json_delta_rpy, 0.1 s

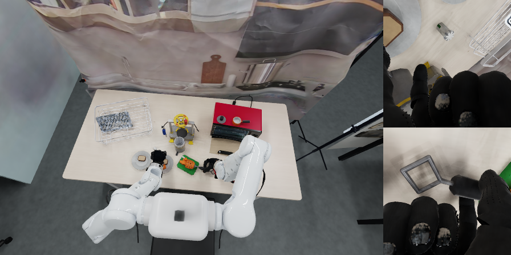R 312 -114 27, -32 76 -57, -74 17 65, 17, tips 0 -140 190, 5 -167 184, -4 -127 90, 6 -125 86, 10 -127 69. L 351 175 84, 16 5 -99, 99 5 16, 36, tips -31 135 191, -25 177 184, -11 134 94, -1 132 79, 10 126 67. Camera -47 -36 1305, 46 2 -89, 7 -100 1

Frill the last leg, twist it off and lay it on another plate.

{"right": {"grip": 0.00}, "left": {"position": {"x": 6.4, "y": 1.2, "z": -3.8}, "rotation": {"roll": 2.7, "pitch": -0.2, "yaw": -2.5}, "grip": 0.43}}
